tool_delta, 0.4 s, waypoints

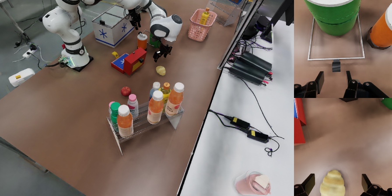R 139 794 942, -15 97 17, 78 1 62, 87. L -36 777 1330, 32 93 -15, -43 0 -90, 46. Camera 877, 4 81 59, 100 -5 0

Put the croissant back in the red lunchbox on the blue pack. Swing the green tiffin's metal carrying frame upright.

R476484491499482507501 L501502501501500500499
